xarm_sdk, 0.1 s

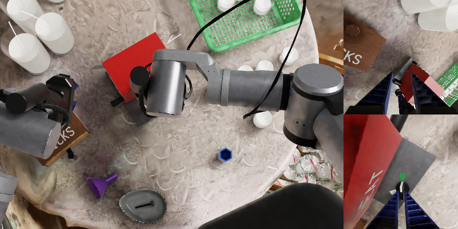R 409 -29 44, 17 1 -99, -79 -60 -15, 13. L 488 144 139, 39 -23 -89, 73 -52 45, 38. Camera 184 30 1044, 18 -8 -98, -41 -91 0
right.set_servo_cartesian([408.7, -29.0, 44.1, -171.6, -5.2, -53.4])
right.set_gripper_position(107)
left.set_servo_cartesian([487.8, 143.8, 138.5, 153.2, -2.1, 55.4])
left.set_gripper_position(309)

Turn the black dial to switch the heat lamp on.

right.set_servo_cartesian([408.5, -27.4, 44.0, -171.6, -5.1, -53.4])
right.set_gripper_position(244)
left.set_servo_cartesian([487.7, 143.9, 138.5, 153.2, -2.1, 55.4])
left.set_gripper_position(316)
